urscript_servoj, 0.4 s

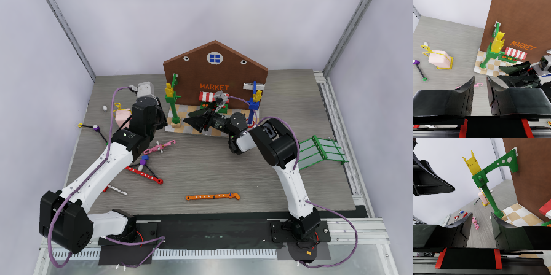R joints 32 135 68 84 -34 39, 416 87 131, 38 89 24, 84 -23 -49, 46. L joints -26 72 57 -13 -22 -22, 371 188 218, 89 -2 -45, 7 -98 18, 28. Camera -162 7 966, 50 1 -87, -1 -100 -2
servoj([0.5513, 2.3491, 1.1865, 1.4618, -0.5975, 0.6823]) # right
rq_move(117) # right
servoj([-0.4506, 1.2598, 0.9897, -0.2210, -0.3763, -0.3912]) # left
rq_move(172) # left

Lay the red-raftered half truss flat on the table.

servoj([-0.3851, 1.1930, 0.9475, -0.5298, -0.4072, -0.7221]) # left
